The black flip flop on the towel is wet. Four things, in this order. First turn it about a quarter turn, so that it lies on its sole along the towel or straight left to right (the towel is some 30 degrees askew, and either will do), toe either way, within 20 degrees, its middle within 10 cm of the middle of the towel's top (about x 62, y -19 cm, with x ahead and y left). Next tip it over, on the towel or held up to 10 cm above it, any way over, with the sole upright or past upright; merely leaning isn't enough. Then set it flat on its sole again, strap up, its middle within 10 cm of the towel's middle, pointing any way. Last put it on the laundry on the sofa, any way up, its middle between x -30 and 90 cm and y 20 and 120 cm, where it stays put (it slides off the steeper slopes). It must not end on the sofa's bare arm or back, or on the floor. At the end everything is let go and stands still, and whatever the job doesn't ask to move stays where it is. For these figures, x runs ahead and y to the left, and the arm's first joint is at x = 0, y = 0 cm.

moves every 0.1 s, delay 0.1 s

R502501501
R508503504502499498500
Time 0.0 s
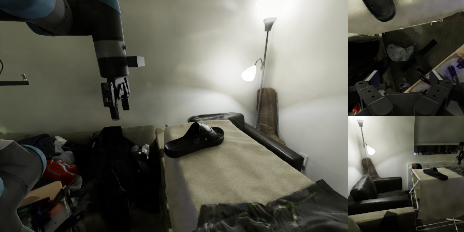C519 R458537359502600501499501400085

R516506509503498497500
R527511516506496494500
R537516522508494492500
R547520527510493490500
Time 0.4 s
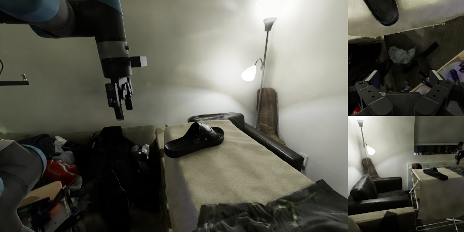C519 R462538361505600504501504400085

R555523532512491488500
R561525535513489485500
R564526537514488483500
R566527538514487481500
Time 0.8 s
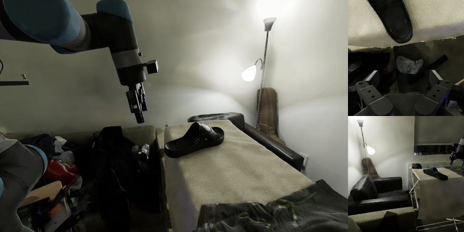C519 R475542369514598514509513401085

R565526538514486480500
R562525537514485479500
R558523535513484478500
R552521532512484477500
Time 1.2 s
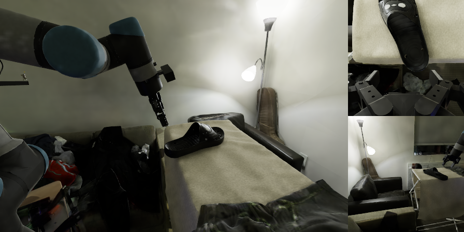C519 R491548378528592528523522405085

R546519529511484476500
R539516526510485477500
R532514523509486478500
R526512520508487479500
